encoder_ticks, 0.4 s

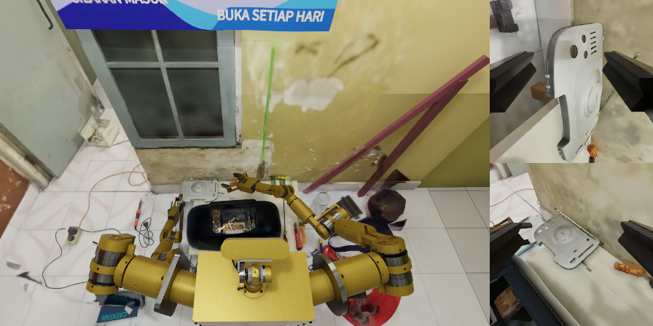R joints -56 93 69 -48 47 31 -36, 600 112 467, 49 69 -53, 75 -64 -14, 91. L joints 63 98 -127 -26 22 -10 -83, 596 427 204, 85 -5 -53, 53 -3 85, 68. Camera -183 32 1787, 56 -1 -83, -1 -100 1
1412,3102,2832,1506,2578,2398,1635,91,2769,3159,601,1749,2303,1938,1109,68

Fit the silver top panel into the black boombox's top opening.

1412,3102,2832,1506,2578,2398,1635,91,2732,3151,556,1785,2301,1952,1149,65
